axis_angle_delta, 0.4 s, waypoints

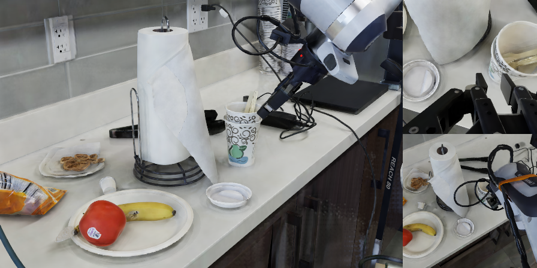R 363 -357 157, 64 0 -77, 3 -100 2, 28. Camera 113 639 499, 35 -87 -36, -93 -37 0

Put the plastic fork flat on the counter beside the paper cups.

position: -0.4 -4.2 2.2; rotation: 0.40 -0.43 -0.81 28.8; gripper: 2.8
